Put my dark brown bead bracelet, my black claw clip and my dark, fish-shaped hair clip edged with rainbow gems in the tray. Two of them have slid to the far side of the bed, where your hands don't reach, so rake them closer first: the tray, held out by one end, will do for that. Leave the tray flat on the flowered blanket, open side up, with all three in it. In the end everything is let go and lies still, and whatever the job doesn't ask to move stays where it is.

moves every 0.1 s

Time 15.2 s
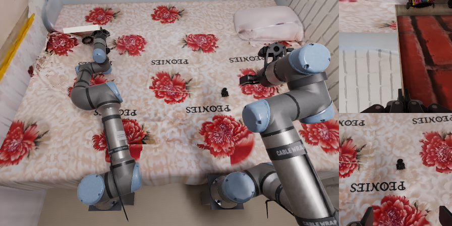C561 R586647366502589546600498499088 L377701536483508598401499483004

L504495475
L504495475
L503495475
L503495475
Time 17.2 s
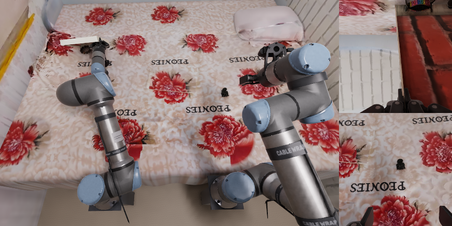C561 R586647366502589546600498499088 L381701507483507598401499483004

L503496475
L503496475
L504496475
L504496475
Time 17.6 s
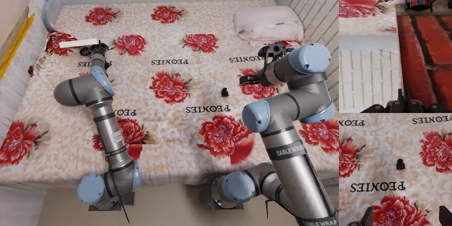C561 R586647366502589546600498499088 L382701500483507598401499483004

L504496474
L504496474
L503496475
L503496475
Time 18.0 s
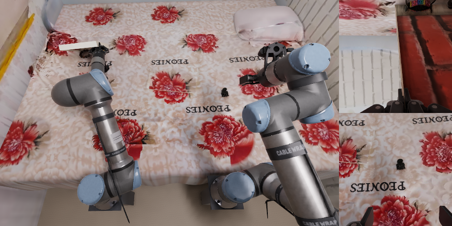C561 R586647366502589546600498499088 L382701495483507598401499483004

L503496475
L503496475
L503496475
L504496475
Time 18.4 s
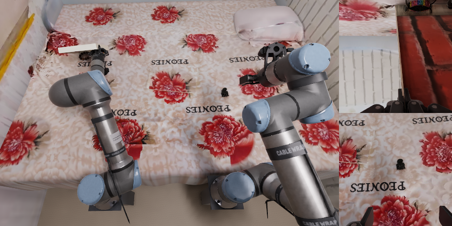C561 R586647366502589546600498499088 L383701489483507598401499483004

L504496475
L504496475
L503496475
L503496475
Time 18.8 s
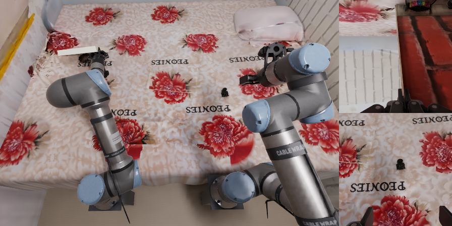C561 R586647366502589546600498499088 L384701483483507598401499483004

L503496475
L504496475
L504496475
L504496475
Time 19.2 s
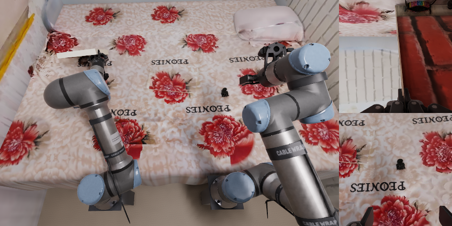C561 R586647366502589546600498499088 L384701477483507598401499483004

L504496474
L503496474
L503497475
L503497475
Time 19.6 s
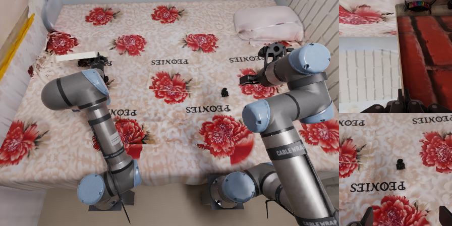C561 R586647366502589546600498499088 L385701471483507598401499483004

L503497475
L504497475
L504497475
L504497475
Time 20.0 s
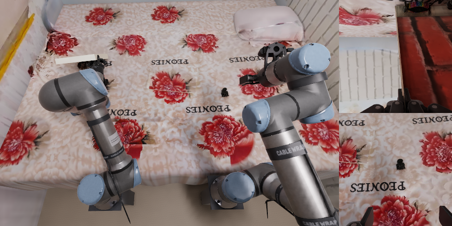C561 R586647366502589546600498499088 L386701465483507598401499483004

L504496475
L504496474
L503496475
L503497475
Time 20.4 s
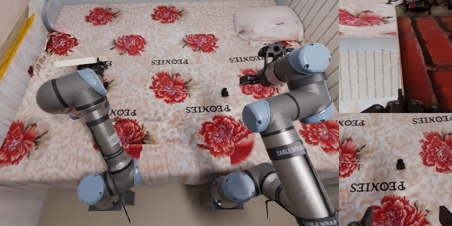C561 R586647366502589546600498499088 L386701459483507598401499483004

L503497475
L504497475
L504497475
L504497475
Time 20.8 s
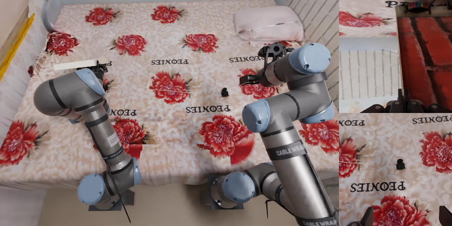C561 R586647366502589546600498499088 L387701454483507598401499483004

L504497474
L504497474
L503497475
L502486485
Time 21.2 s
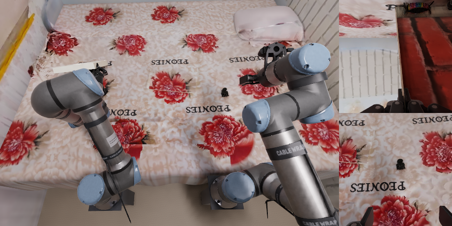C561 R586647366502589546600498499088 L388701448483507598401499483004

L501474494
L506461499500501506496
L510452501499501511496
L516452497498502517496
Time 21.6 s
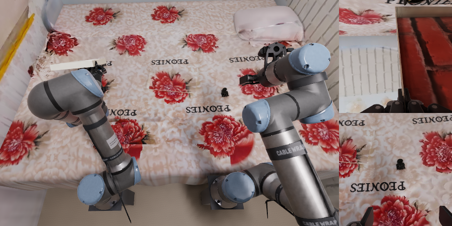C561 R586647366502589546600498499088 L388693447483507598402496483004

L521455493497502521496
L524460490496502523496
L525464488496502524496
L519473490497501518496
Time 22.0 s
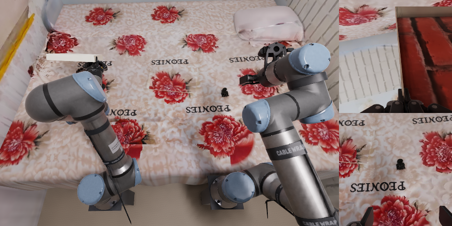C561 R586647366502589546600498499088 L393684445483507598404478485004

L514482493498501512496
L508489496499501507496
L505494497499501504496
L503496498
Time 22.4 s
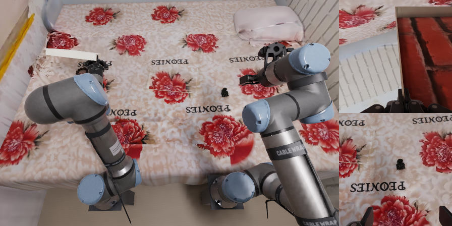C561 R586647366502589546600498499088 L395681444483507598406470486004

L503497499
L502497499
L501498500
hold
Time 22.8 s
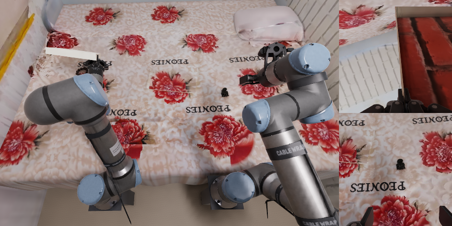C561 R586647366502589546600498499088 L396680444484507598406469487004

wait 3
L500501500
L503503500499500502496
L507506500498500505496
L512510501496500508496
L518516500494501512496
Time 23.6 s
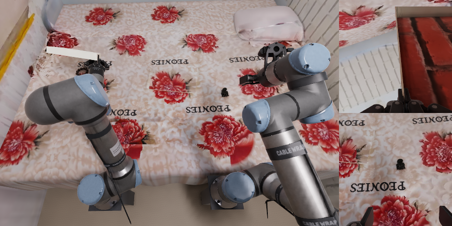C561 R586647366502589546600498499088 L398680444484508598407466487004

L524521500492502516496
L529525500490503520496
L535529499488504524496
L539533497486505528496
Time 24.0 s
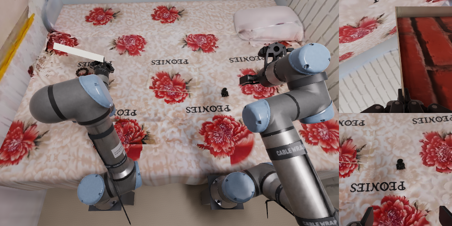C561 R586647366502589546600498499088 L404685444484512598413451492004

L543536495485506532496
L547539493483507535496
L550541491482508538496
L553544488481510540496
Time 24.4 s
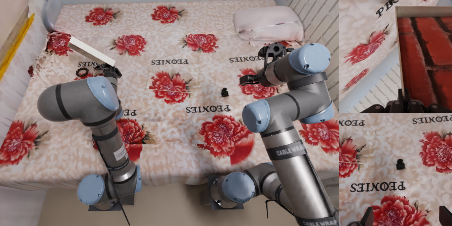C561 R586647366502589546600498499088 L413692443485520597427431502004

L555545485481512542496
L557546481480513544496
L557547478480515546496
L558547475479517548496
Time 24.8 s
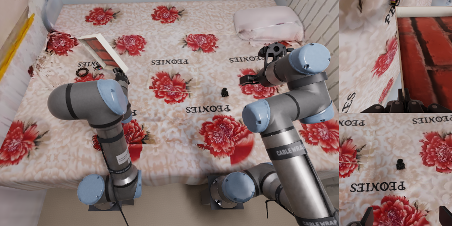C561 R586647366502589546600498499088 L428704439485531594461411523004

L557547471479518549496
L556547468479520550496
L554546466479521550496
L552544464479522550496
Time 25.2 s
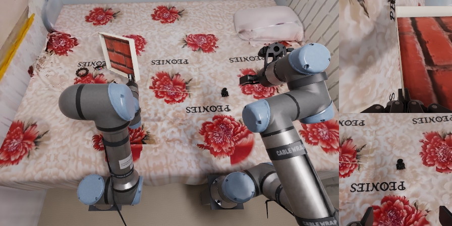C561 R586647366502589546600498499088 L442715432485541590504409542004

L550542462480523549496
L547540461480523548496
L544538460481524547496
L540535460482524545496
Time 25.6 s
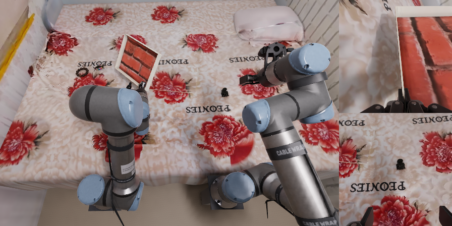C561 R586647366502589546600498499088 L452723424484548586542424550004

L536532460483523543496
L533529461484523541496
L529526463485521538496
L525524466486520535496
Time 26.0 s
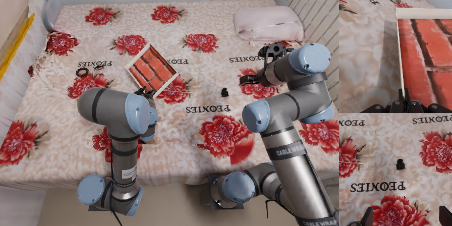C561 R586647366502589546600498499088 L462731414482554582576455546004

L522521469488518532496
L518518472489516528496
L515515476491514523496
L511512481493511519496
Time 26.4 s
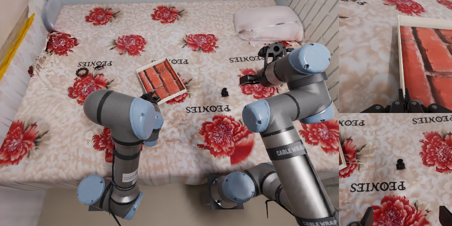C561 R586647366502589546600498499088 L467735407480557580590479538004

L508509486495508513496
L505506491497505509496
L502504494498503505496
L501503497499502503496
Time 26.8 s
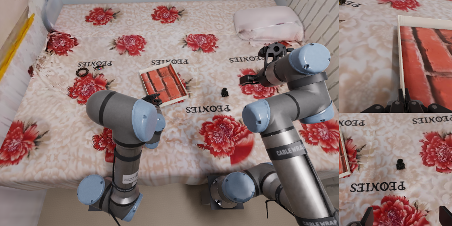C561 R586647366502589546600498499088 L468736405479557579593487533004

L500503498
L500503499
L500502499
hold
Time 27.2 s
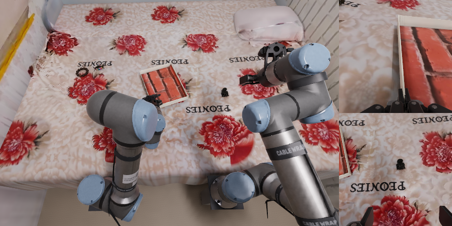C561 R586647366502589546600498499088 L468737404479557579594489532004

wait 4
L500504500
L500508500
L500512500
L500515500
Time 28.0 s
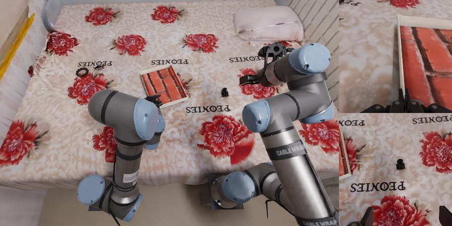C561 R586647366502589546600498499088 L468738404479557579594489532004

L500516501
L501517501
L501515501
L501513501
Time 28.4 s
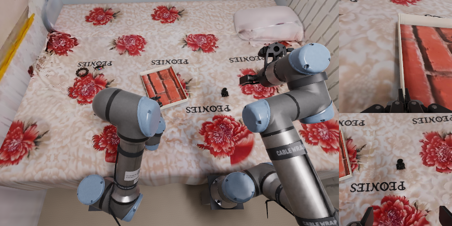C561 R586647366502589546600498499088 L468742404479557579594489532004

L501510501
L500507501
L500504501500500500521
L500502501500500500521
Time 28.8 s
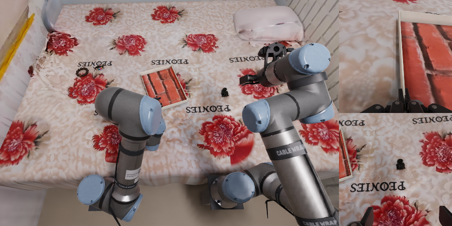C561 R586647366502589546600498499088 L468744404479557579594489532004

L500501501500500500521
L500501500500500500521
L500500500500500500508
hold
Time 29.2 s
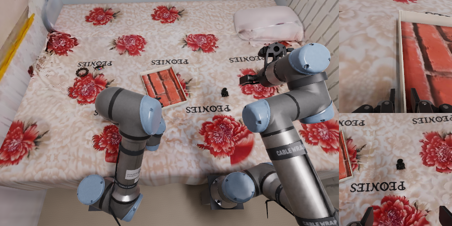C561 R586647366502589546600498499088 L468744404479557579594489532025

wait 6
L499484501
L499468501499499499500
L493455506499497498518
L487448511498494497518
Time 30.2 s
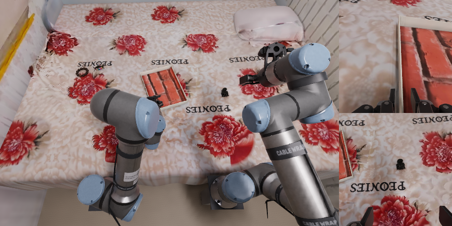C561 R586647366502589546600498499088 L468739405479558579594489533025

L481450515498492495536
L477453518498491494535
L475457520498490494537
L474459521497489494534
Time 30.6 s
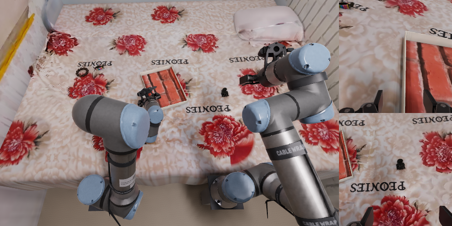C561 R586647366502589546600498499088 L463727409476560576590486540059

L480469516498492495520
L487479511499494497517
L492488506499497498500
L496494503
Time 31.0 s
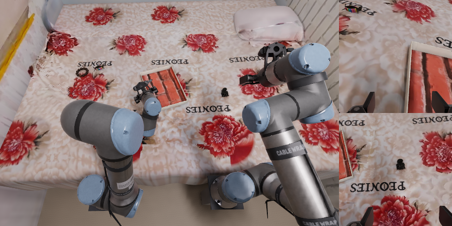C561 R586647366502589546600498499088 L459722412474562574588483545078

L498497502
L499498501
hold
hold
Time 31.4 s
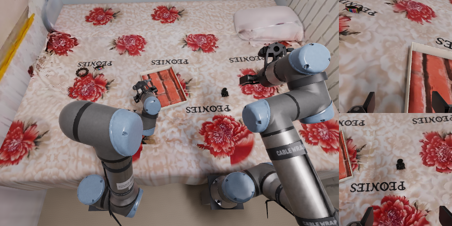C561 R586647366502589546600498499088 L459721412474563573587483546078

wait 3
L500501502
L499503510499498499500
L497506522498496497500
L494511536496494495500
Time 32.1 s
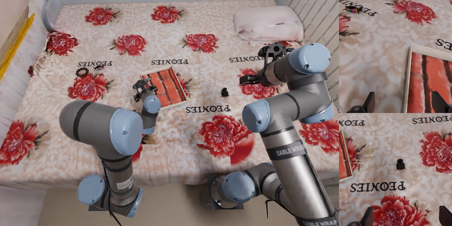C561 R586647366502589546600498499088 L459721414473563573587482547078

L489515551494491492500
L484519565492489490500
L477522577491486488500
L470524586489483486500
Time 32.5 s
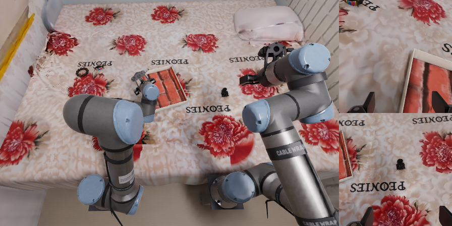C561 R586647366502589546600498499088 L455724429473569567581479555078

L461525593488480484500
L452526597487477483500
L443526598487475482500
L434525596486472481500
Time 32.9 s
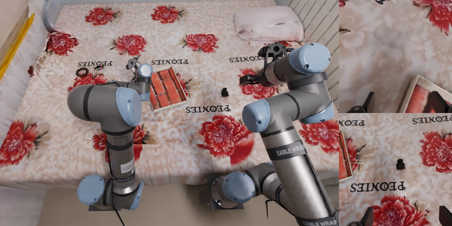C561 R586647366502589546600498499088 L447729449472578556568475569078

L425524591486470480500
L417522584486469479500
L411519575485467479500
L406517565485466479500
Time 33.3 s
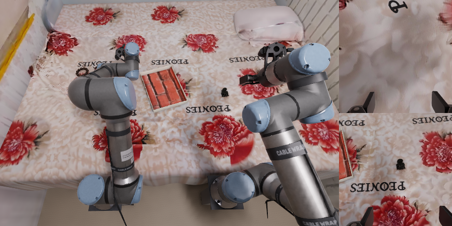C561 R586647366502589546600498499088 L426735473475589538541475587078

L404514554485465479500
L403512543486465480500
L405509532487465480500
L408507521487466482500
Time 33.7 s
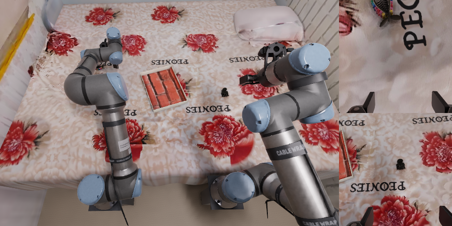C561 R586647366502589546600498499088 L406737485481596522514480597078

L414505512488468483500
L420503504488470484500
L429502498489472486500
L438501494490475487500
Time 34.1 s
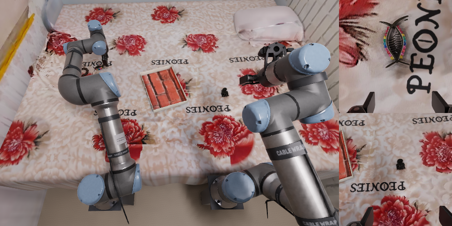C561 R586647366502589546600498499088 L384737488492599508483491598078

L448501492492479489500
L459501492493483492500
L471502493495488494500
L482503495497492496500
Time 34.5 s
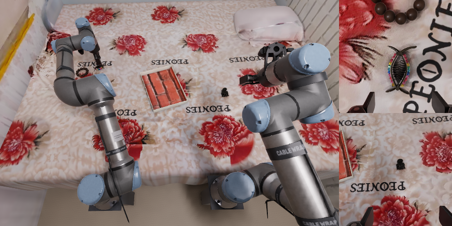C561 R586647366502589546600498499088 L373737486499600501468498595078

L490503496498495498500
L495503498499497499500
L498504499
L499504499
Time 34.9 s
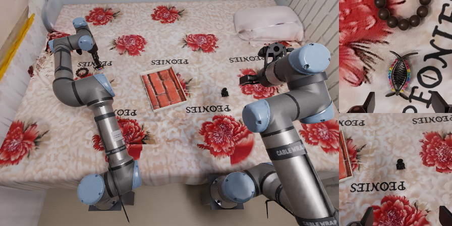C561 R586647366502589546600498499088 L371737486500600501465499594078

L500504499
L500503499
L500503499
L500502499
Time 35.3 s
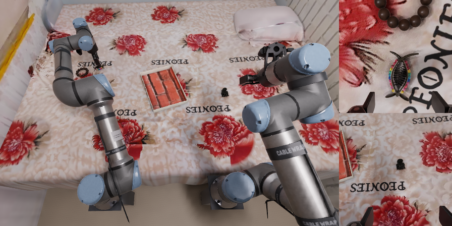C561 R586647366502589546600498499088 L371737486500600500465500594078

hold
hold
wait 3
L498503499500502500500
L496507498500504500500
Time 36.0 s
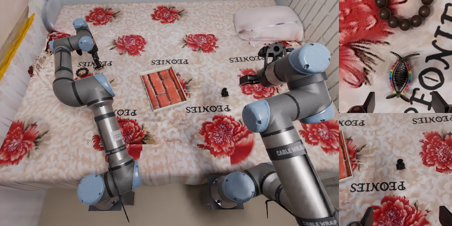C561 R586647366502589546600498499088 L371738485500600500465500594078

L494511497500506500500
L493513496500507500500
L492514496500507500500
L492514496500507500500
